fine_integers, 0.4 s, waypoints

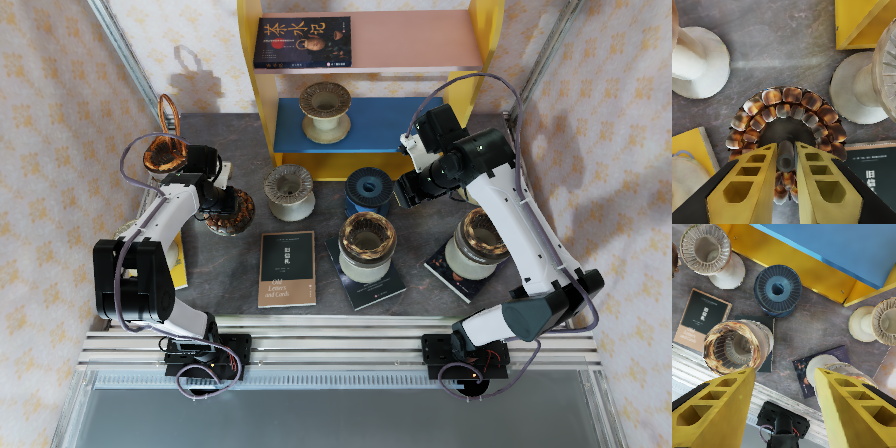R 271 -174 282, 35 16 -92, 43 -90 0, 56. L 347 288 109, 41 -2 -91, -3 -100 1, 15. Camera -177 -13 949, 48 1 -87, 0 -100 -1
27142,-17384,28182,-29252,-6632,-5947,5593,34719,28822,10947,30578,-478,6570,1502

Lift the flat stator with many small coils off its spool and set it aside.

27133,-17390,28180,-29254,-6630,-5943,5624,34473,29268,6971,30722,-346,6006,0
